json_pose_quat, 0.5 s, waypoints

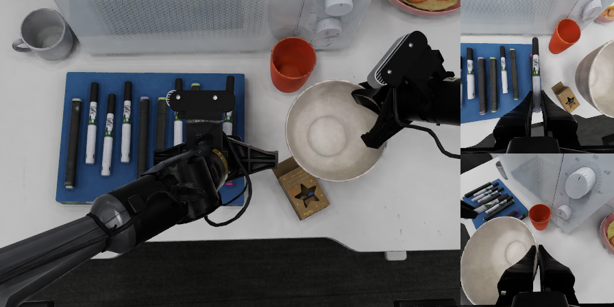R 334 -205 146, 35 52 -77, 76 -64 -9, 6. L 263 -5 127, 40 -19 -90, -8 -98 17, 13. Camera 84 -9 856, 23 0 -97, -2 -100 0
{"right": {"position": [0.334, -0.205, 0.146], "rotation": [0.177, -0.860, -0.385, -0.285], "gripper": 0.006}, "left": {"position": [0.263, -0.005, 0.127], "rotation": [0.091, 0.974, -0.023, 0.206], "gripper": 0.013}}

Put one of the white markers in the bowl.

{"right": {"rotation": [0.177, -0.860, -0.384, -0.285], "gripper": 0.000}, "left": {"position": [0.211, -0.114, 0.201], "rotation": [0.314, 0.937, -0.036, 0.150], "gripper": 0.000}}
